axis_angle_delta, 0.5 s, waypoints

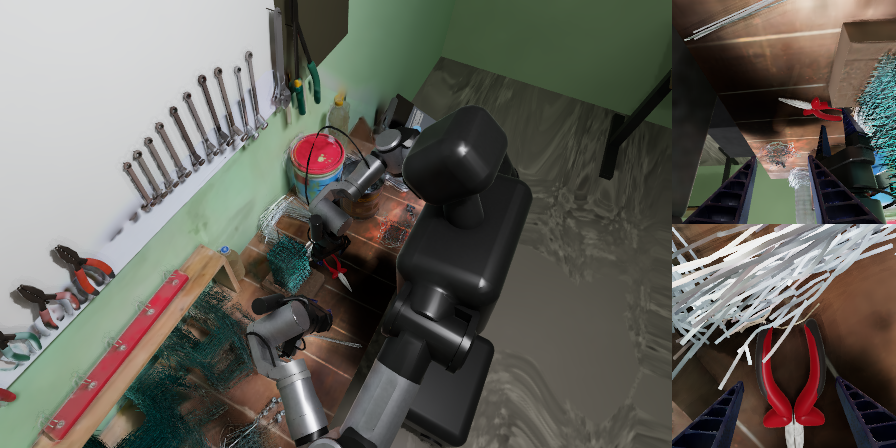R 335 -29 36, 6 -2 -100, -49 -87 -1, 73. L 242 185 202, -4 -50 -87, 100 -8 0, 42. Camera 41 475 1211, 25 -46 -85, -88 -48 0

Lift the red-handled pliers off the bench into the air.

right position: -0.1 -0.1 -2.1; rotation: -0.99 -0.06 -0.16 0.5; gripper: 3.5
left position: 0.0 0.0 0.0; rotation: 0.18 0.25 -0.95 0.1; gripper: 4.2
